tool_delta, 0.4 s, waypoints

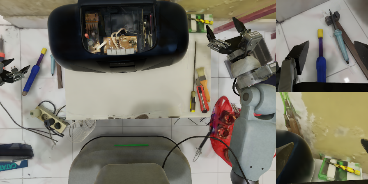R 315 494 241, -29 25 92, 95 2 30, 101. L -499 684 122, 19 76 62, 91 10 -40, 70. Camera 874, 5 100 -2, 100 -5 0

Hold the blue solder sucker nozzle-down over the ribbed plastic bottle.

L374470523492448490499
